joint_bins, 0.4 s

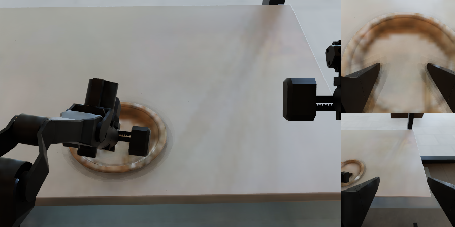R joints 0 69 74 -43 -1 0, 353 -250 286, 78 1 -62, 0 -100 -1, 86. L joints -14 123 79 -7 -3 -3, 519 133 16, 62 -10 -78, -17 -99 -1, 86. Camera -156 17 733, 73 -2 -68, -2 -100 0

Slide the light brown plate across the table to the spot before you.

128 128 128 128 128 128 255 118 133 136 124 122 120 255
